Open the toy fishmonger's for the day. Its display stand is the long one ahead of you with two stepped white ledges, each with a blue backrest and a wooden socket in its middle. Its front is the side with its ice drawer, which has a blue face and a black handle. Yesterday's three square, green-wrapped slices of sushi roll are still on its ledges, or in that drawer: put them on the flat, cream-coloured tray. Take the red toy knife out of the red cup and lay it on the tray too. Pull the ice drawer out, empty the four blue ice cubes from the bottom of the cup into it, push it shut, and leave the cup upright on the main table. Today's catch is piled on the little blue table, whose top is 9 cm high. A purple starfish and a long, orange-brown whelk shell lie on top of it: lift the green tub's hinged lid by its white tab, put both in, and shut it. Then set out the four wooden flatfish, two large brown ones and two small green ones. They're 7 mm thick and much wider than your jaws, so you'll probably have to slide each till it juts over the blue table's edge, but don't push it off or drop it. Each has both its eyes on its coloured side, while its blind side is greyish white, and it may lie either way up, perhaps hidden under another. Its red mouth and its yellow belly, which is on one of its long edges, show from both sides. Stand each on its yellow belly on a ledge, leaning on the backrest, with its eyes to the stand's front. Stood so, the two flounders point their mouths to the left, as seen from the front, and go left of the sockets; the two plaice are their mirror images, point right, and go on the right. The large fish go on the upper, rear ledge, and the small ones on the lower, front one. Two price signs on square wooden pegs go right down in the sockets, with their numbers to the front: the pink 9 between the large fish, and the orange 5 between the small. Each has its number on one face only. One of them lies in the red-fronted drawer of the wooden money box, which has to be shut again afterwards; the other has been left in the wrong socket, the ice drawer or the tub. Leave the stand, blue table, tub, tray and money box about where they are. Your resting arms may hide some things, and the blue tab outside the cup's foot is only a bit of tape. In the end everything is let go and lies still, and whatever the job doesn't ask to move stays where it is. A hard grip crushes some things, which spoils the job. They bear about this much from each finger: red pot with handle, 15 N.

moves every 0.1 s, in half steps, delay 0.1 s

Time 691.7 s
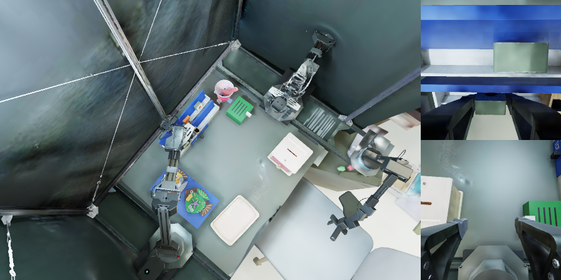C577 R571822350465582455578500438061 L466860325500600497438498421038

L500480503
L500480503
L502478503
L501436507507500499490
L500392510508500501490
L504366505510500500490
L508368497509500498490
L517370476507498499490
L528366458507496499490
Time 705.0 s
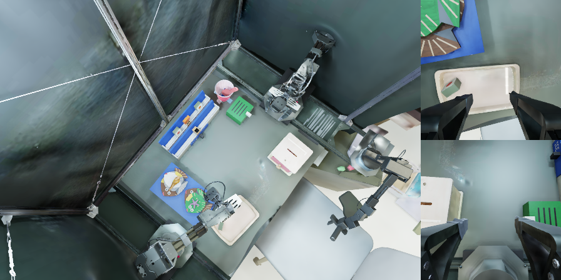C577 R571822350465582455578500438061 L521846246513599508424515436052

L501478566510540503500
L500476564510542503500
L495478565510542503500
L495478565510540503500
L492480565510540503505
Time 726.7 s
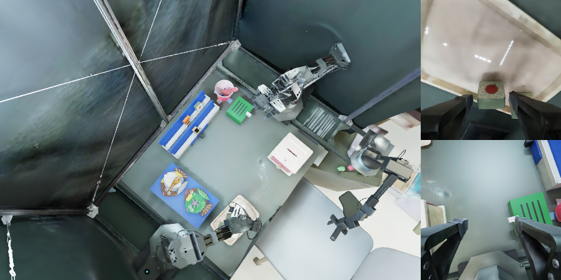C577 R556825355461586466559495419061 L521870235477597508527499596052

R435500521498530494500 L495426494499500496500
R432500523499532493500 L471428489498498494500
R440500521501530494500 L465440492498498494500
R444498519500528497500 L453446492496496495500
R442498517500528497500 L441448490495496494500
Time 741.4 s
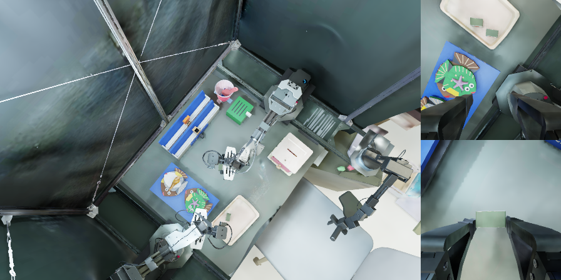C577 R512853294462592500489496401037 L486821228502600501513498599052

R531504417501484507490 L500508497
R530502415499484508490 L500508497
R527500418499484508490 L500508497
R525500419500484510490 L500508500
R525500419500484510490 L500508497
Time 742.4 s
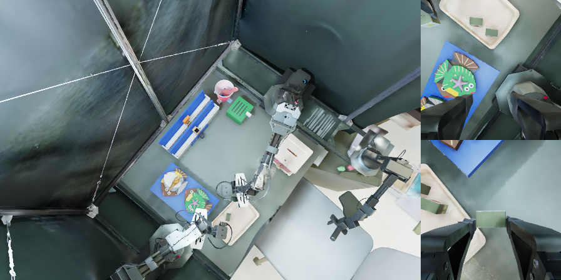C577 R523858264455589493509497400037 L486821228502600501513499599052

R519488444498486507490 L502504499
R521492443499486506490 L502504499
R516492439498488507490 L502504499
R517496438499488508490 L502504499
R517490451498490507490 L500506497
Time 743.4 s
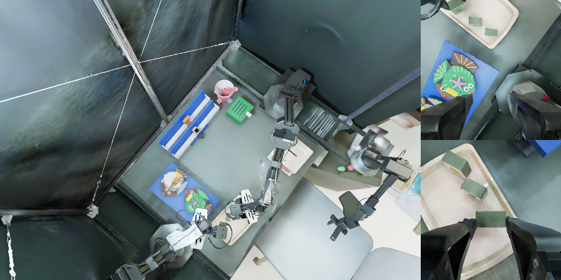C577 R531864244452587487524499403037 L486822228501600501513499599052

R501508502
R501508502
R502508503501500502490
R501510504503500500490
R500504503
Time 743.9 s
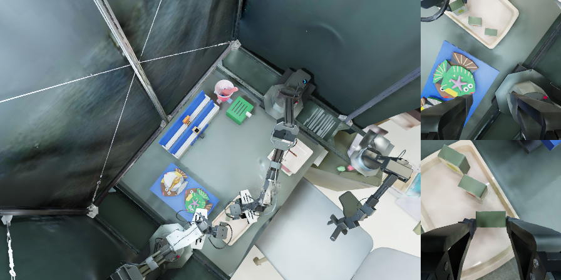C577 R530868244452587487524499403037 L486822228501600501513499599052

hold
R500490500
R500488500
R500486500
R500486500
R499486498
R502486499
R500486500
R499486498
R499486498
R500486500
R499486498
R499486498
R499486498
R499486498
R500488500
R499486498
R502488499
R499488498
R499488498
R500490500
R499486498
R497488500
R500486497
R499488498
R499488496
R499490493
R498496494
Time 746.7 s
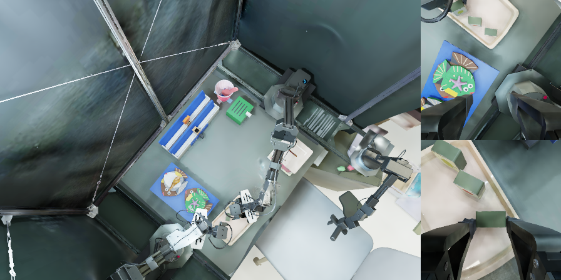C577 R531869245452587489524500403037 L486822228501600501513499599052

R499502496
R500508500
R503512500
R500514503
R501520504
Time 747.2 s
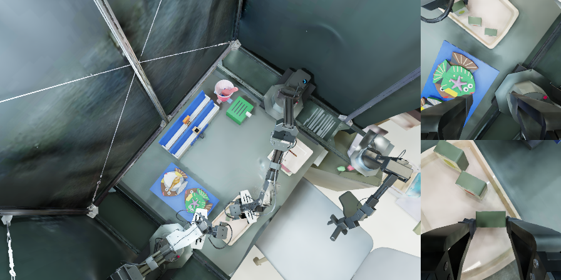C577 R530870244452587487524499403037 L486822228501600501513499599052

R501516504
R501512504
R500500500
R500500500
hold
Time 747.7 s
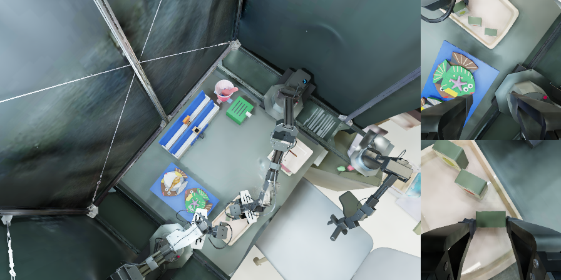C577 R530871244452587487524499403037 L486822228501600501513499599052

hold
hold
R500500500498500501514
hold
hold
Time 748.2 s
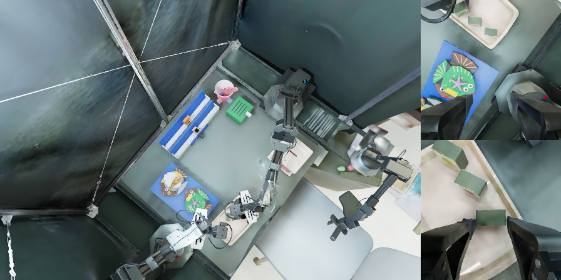C577 R530871244452587487524499403044 L486822228501600501513499599052

R500498500500500500491
R500500503500500500490
R501498502500500500494
hold
hold
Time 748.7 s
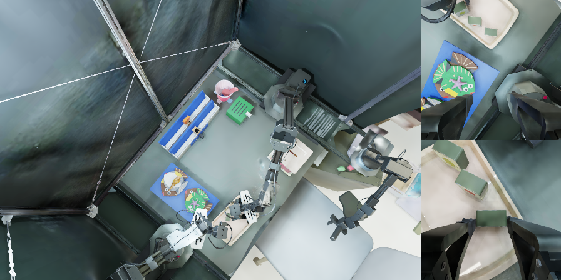C577 R530871244452587487524499403040 L486822228501600501513499599052

hold
R501498502500500500512
R500498500500500500512
R501498502500500500507
hold
hold
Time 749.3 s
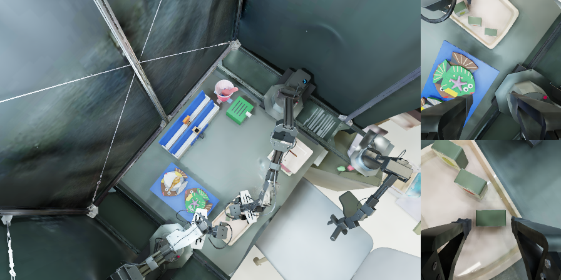C577 R530871244452587487524499403051 L486822228501600501513499599052

hold
R510454497
R522412495496498501500
R519404521502496496500
R509414544508494494500
R497448551511496494500
R491468563514496492500
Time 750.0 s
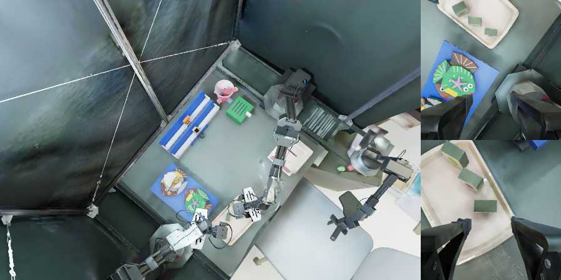C577 R535860249455589490527503404051 L486822228501600500513499599052

R488476576519494488500
R487474587522492485500
R488474588522492485500
R489476590522492485500
R492476587522492485500
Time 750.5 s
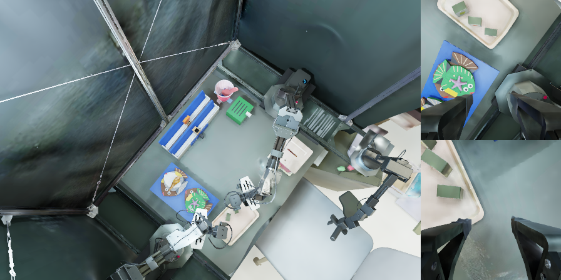C577 R534857265463593502535516408051 L486822228501600500513499599052

R492478587522492485500
R494478589522492485500
R494480589522492485500
R494478589523492484505
R494482589523492484505
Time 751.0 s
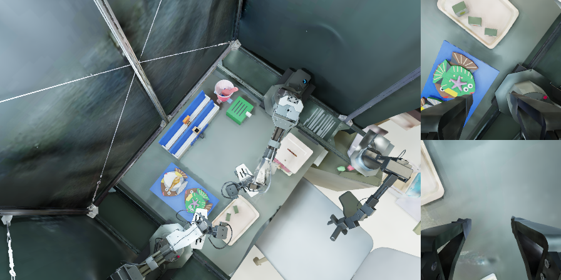C577 R534853283473595516546527415052 L486822228501600500513499599052

R494482589523492484500
R494482589523492484500
R492480590524492486500
R492480590524492486500
R493480592524492486500
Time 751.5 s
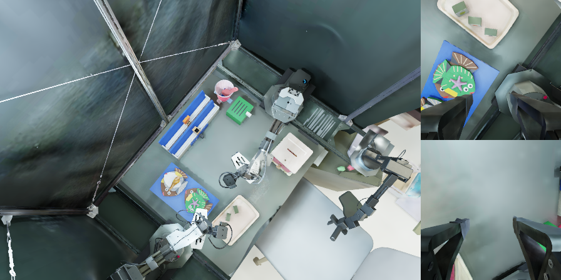C577 R533850299481594529555535425056 L486822228501600500513499599052

R493482592523492484500
R495482591523492484500
R495484591524492486500
R496484592526492485500
R498484591526492485500
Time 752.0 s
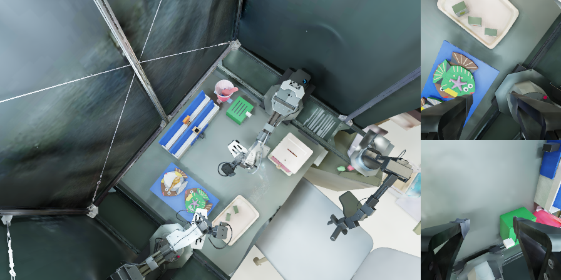C577 R532846320488588546567541438056 L486822228501600500513499599052

R497484589526492485500
R496484592526492485500
R498484591526490485500
R498482591525492483500
R496484592526492485500
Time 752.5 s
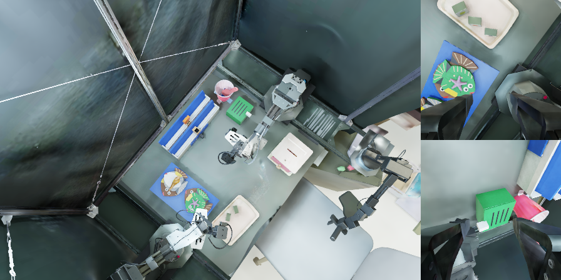C577 R532843338492579560577543453056 L486822228501600500513499599052

R496484592526492485500
R499486592526492485500
R499486592528492483500
R499484590528492483500
R499484590526492482500
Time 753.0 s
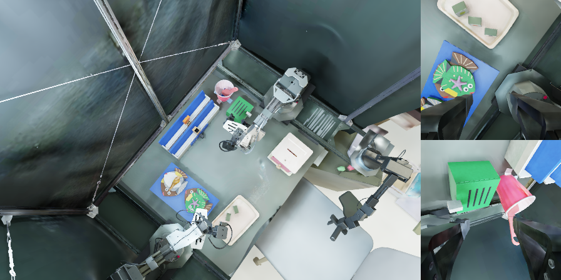C577 R531839356494568573585542468056 L486822228501600500513499599052

R499484592526492482500
R499486590526492485500
R501490563520496490500
R501492553517496489500
R501494550516496488500
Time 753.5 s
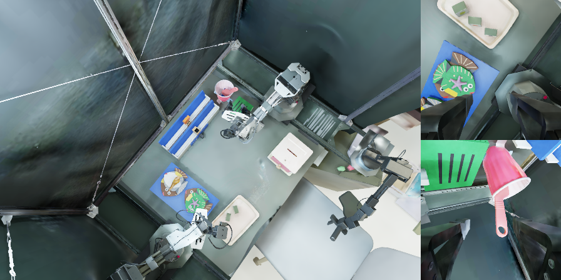C577 R531836372495557582590538479056 L486822228501600500513499599052

R501494550515496490500
R502496544514498492500
R500498536511498491500
R501500530509500493500
R501498527509500493500
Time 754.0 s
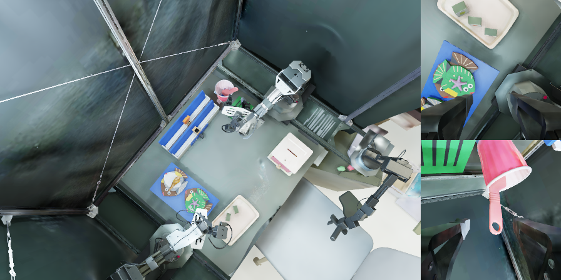C577 R530834380494550586593534487056 L486822228501600500513499599052

R503500526509500493500
R503500523508500494500
R500498513503500498500
R497498502500500500500
R498500501
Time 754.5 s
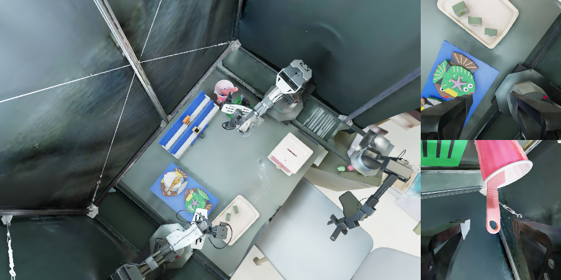C577 R530833383493548587594534489056 L486822228501600500513499599052

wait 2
R501500504
hold
R500510520
R502518534
R502520542505502496500
R504514530505502496500
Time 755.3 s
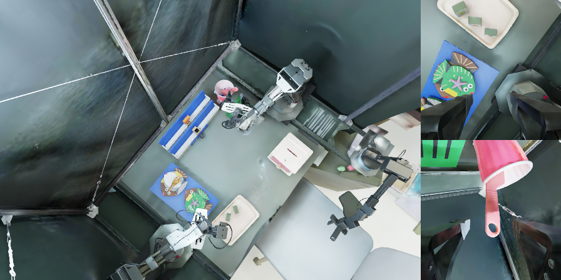C577 R530835385492549587594534490056 L486822228501600500513499599052

R501514524
R503514523
R503514526
R504514525
R503514523
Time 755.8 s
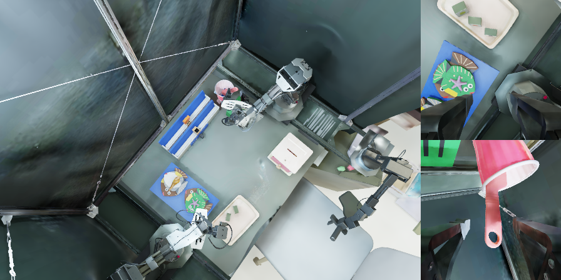C577 R529837390492548587594533490056 L486822228501600500513499599052

R502512522
R500508513
R500504503
hold
R501504502
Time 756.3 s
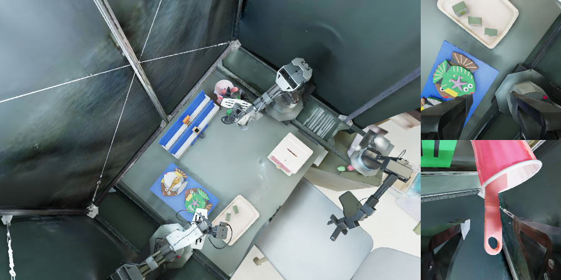C577 R529838392492548587594533490056 L486822228501600500513499599052

R500504503
R500504503
R501504502
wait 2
R500502503
R500504503500502497460
R498502501500502500460
R500502500500502500465
